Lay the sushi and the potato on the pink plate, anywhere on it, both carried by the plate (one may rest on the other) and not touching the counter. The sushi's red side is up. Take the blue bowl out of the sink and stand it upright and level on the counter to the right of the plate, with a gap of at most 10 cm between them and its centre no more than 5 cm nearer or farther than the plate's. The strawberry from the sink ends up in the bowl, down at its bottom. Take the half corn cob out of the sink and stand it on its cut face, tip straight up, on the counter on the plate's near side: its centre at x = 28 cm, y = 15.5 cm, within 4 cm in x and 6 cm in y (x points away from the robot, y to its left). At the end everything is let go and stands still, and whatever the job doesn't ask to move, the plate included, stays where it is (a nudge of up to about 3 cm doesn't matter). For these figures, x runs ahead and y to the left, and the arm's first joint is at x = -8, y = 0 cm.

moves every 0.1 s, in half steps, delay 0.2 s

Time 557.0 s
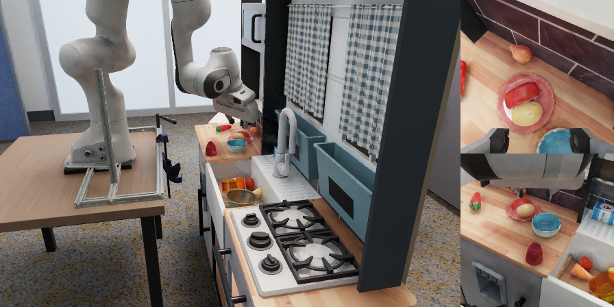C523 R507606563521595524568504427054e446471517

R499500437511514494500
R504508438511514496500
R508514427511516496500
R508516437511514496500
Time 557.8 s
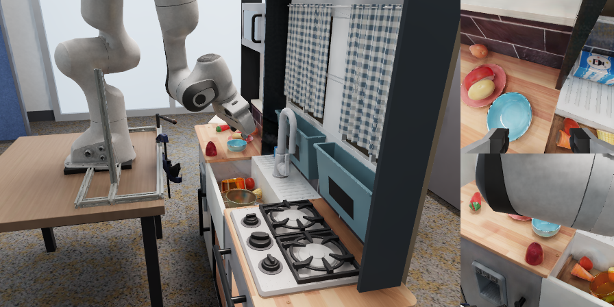C523 R507605539532591528551508415054e441472504

R521534430496514501500
R524540426493516504500
R526546419489518504500
R526538438491514504500
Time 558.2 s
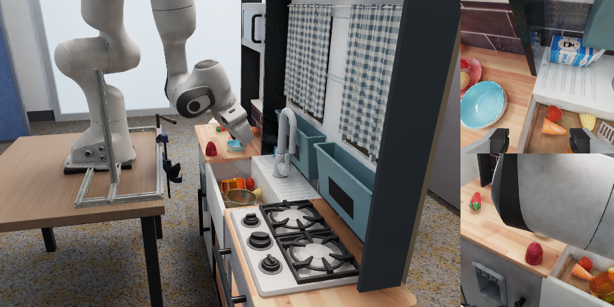C523 R507609528533591525543509410054e441473500

R528546439485514505500
R529550441483514508500
R529554441479514508500
R527548454483510508500
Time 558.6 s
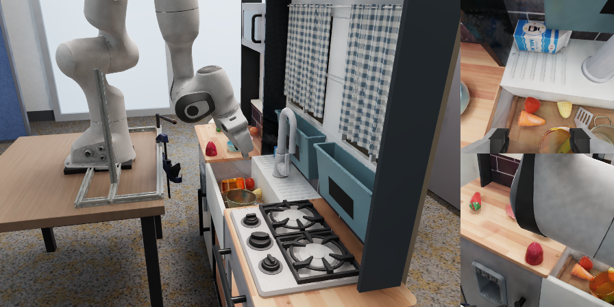C523 R508614517532593516533505406054e444475502

R527548464483508506500
R525546472483506506500
R524546477485506505500
R523542483487504505500
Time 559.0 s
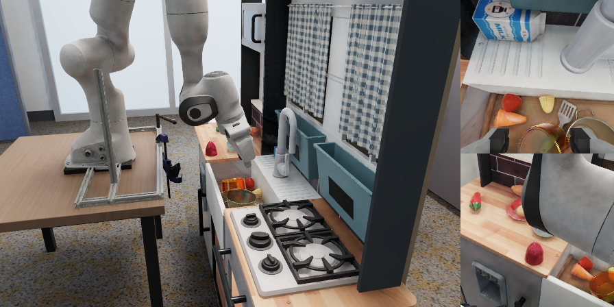C523 R511619509529596504524497403054e451477510

R521538483489502504500
R519536482489502504500
R519534482488502502500
R517532482489502504500
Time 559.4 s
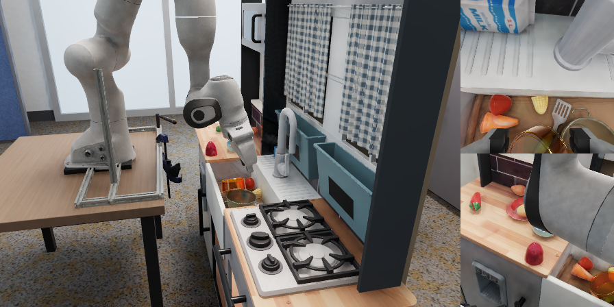C523 R513623507526596497521492402054e456480516

R518530486488500502500
R514526489492498502500
R513522491494498501500
R511518492
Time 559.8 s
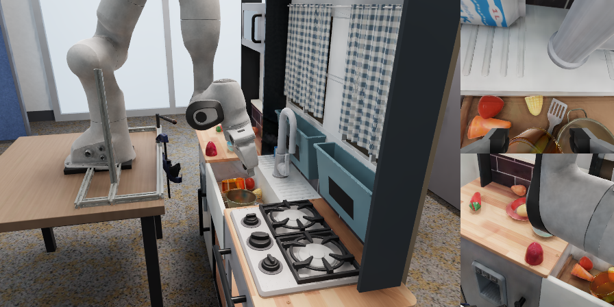C523 R514626505525597493518488402054e459482520

R510514490
R509514492
R509514494
R507512496
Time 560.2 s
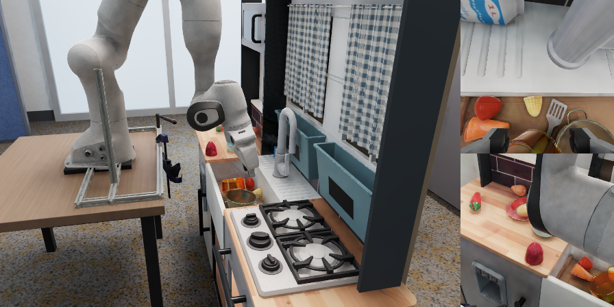C523 R514626505525597492518488402054e460483521

R506510499
R504506499
hold
hold
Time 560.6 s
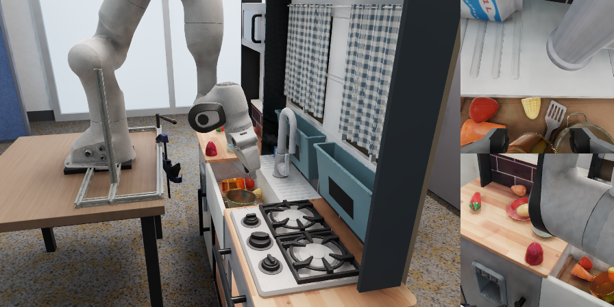C523 R515628505525597491519486403054e462484522

hold
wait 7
R505526505501504504491
R512550508499506506491
R518568511500508508500
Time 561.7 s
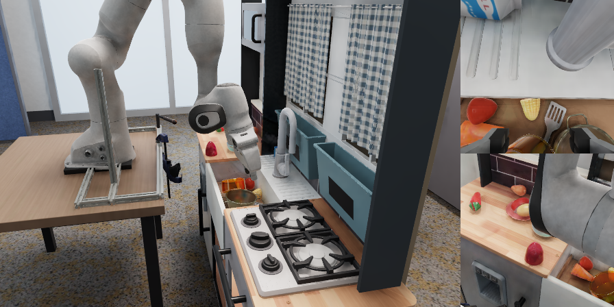C523 R515628504525596491519486403050e463485522

R517566511500506508500
R518566509499504506500
R517560505501504504500
R516554501
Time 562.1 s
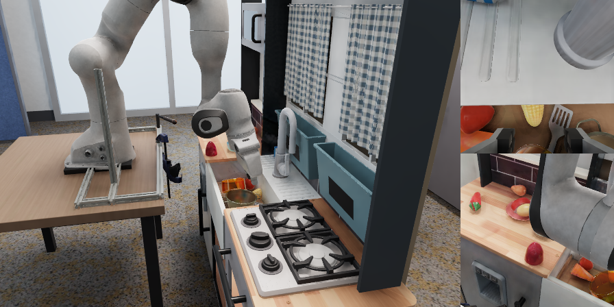C523 R517634505523597490518486403044e466489523

R515548501
R513542503
R513538503
R513536505
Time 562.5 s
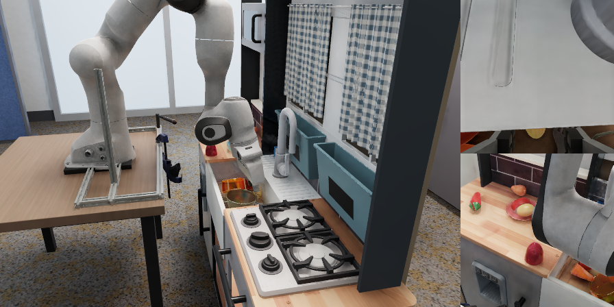C523 R518640505521597489519485403044e470495524

R512534508502506500500
R512534508502506500500
R510528510504506499500
R510522510
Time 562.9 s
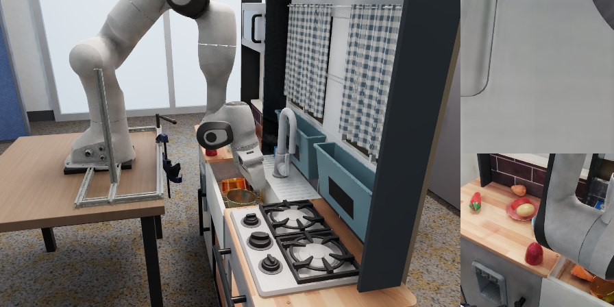C523 R519644505521597489519485403044e472498524

R508518509504504499500
R508514509504506499500
R506512507504506499500
R506512507504506499500
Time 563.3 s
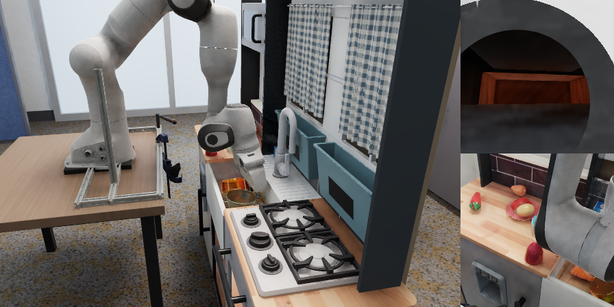C523 R519645505520597489519485403044e473500524

R503512505
R503508504
R502506500
hold
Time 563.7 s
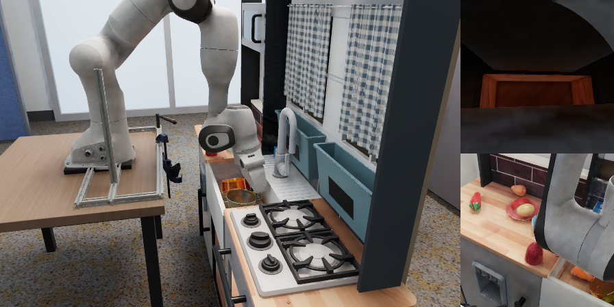C523 R520646506520597489517486403044e473500524

hold
hold
hold
hold
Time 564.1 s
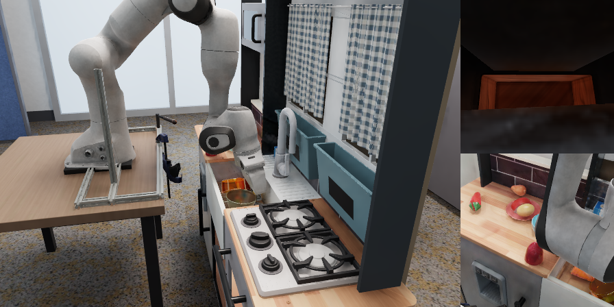C523 R520647505520597490516487402044e474501523

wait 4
R498498500500498500495
R498498500500498500495
R498498500500498500495
R498498500500498500495
R498498500500498500495
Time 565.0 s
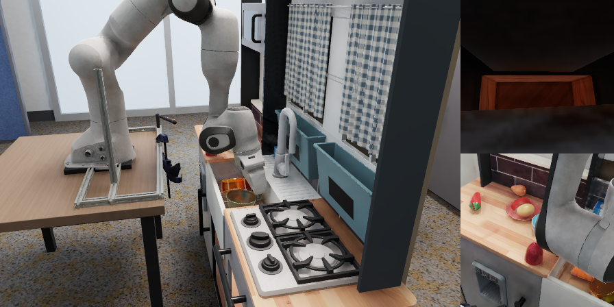C523 R520647506521597490516487402036e474501523

R496498501500498500495
R496498501500500500495
R496498501500500500495
R494486499500500500495
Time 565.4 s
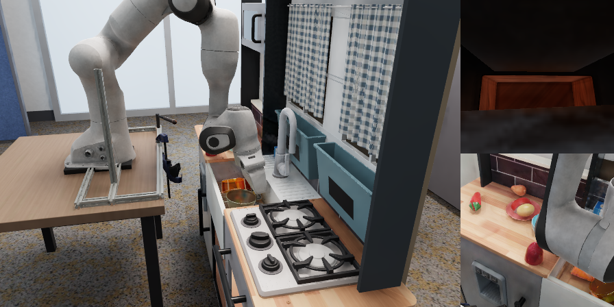C523 R520647506521597490516487402031e474501523

R492474500500500500495
R489452498500500500495
R485430497498500500508
R483396495
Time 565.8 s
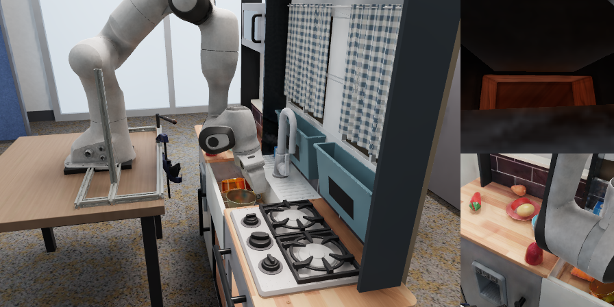C523 R520647506521597490516487402029e473500523

R479372496
R464352501
R447342511499498506500
R450380514500498508500
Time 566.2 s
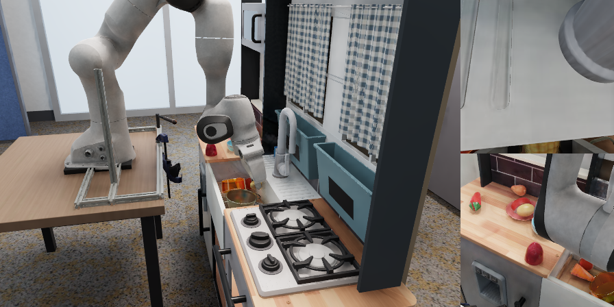C523 R520635505524597490515486402029e467491523

R456420513500498508500
R467460509499498506500
R476484503499498506500
R483496497499500506500
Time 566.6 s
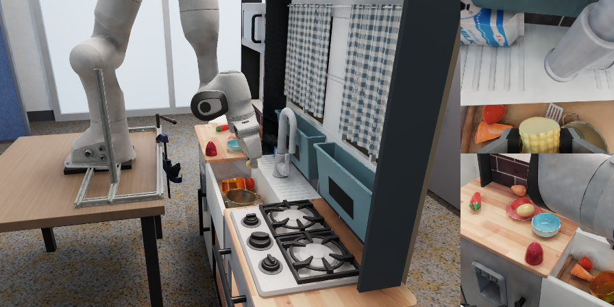C523 R516619507524597490516486402029e455478525

R489498496497500507500
R493494497
R498492500
R500492502
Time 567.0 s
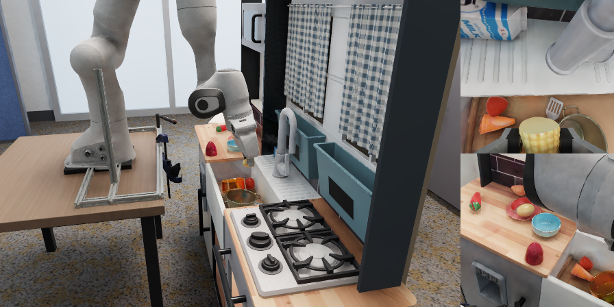C523 R514619507521597490516486402029e454476525

R500494500
hold
hold
hold
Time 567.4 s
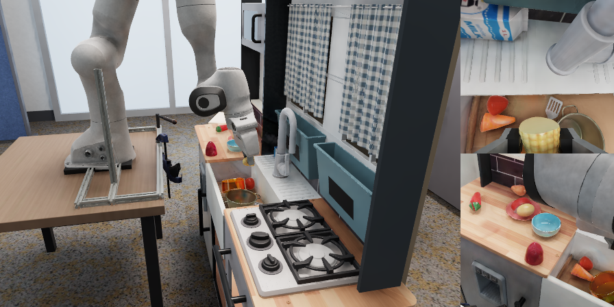C523 R514618507521597489517486402029e453475526

hold
hold
hold
R489492515509510506500
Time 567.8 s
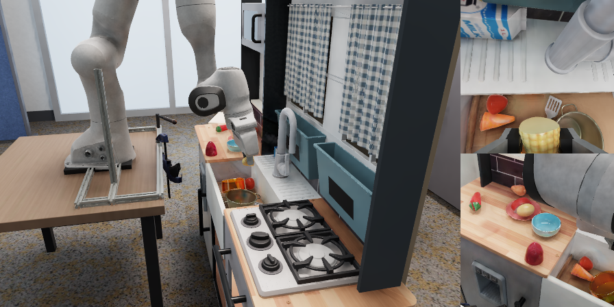C523 R513618507520597489516486402029e452475526

R477480529519522512500
R470470545528532515500
R467460550532540516500
R466460552532542516500
R466462552532544516500
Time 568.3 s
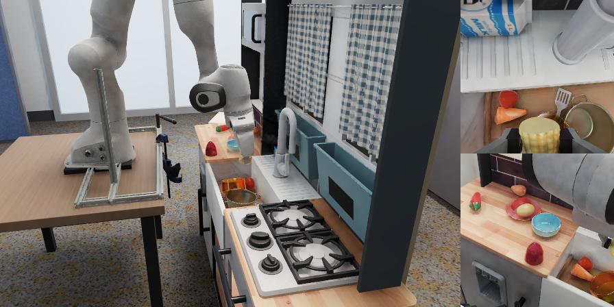C523 R510617511513599496508495400029e449473523

R466468556530544518500
R467474558530542518500
R469478559530542518500
R471480559530542518500
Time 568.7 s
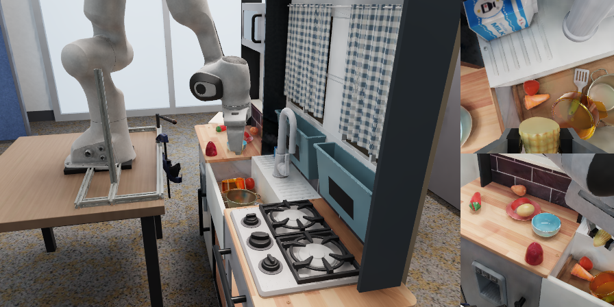C523 R505612520504599511488512401029e441468520

R475482558528542519500
R477484558528542519500
R477486558529542521500
R477488560529544521500
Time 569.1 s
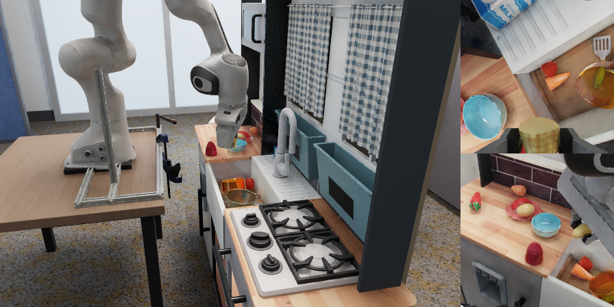C523 R500610529497596527467525409029e438466520

R479490559529544521500
R481490559529544521500
R481492559529544521500
R483494559529544523500
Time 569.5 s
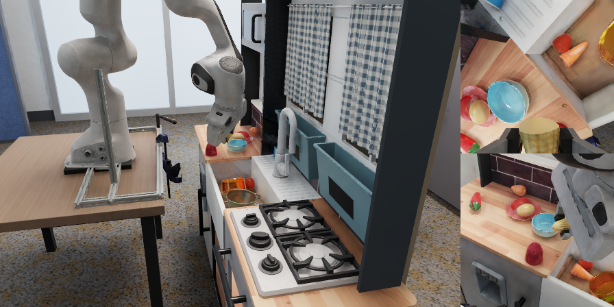C523 R495609539495590543447534422029e436465520

R484496560529542523500
R486498560530542525500
R486502562530542525500
R488506564531542524500
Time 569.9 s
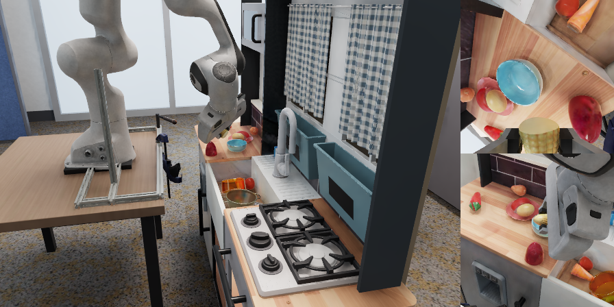C523 R492608549496582558429539441029e436465520

R488510564531544524500
R488512564532542526500
R490514563534542526500
R491516565534542526500
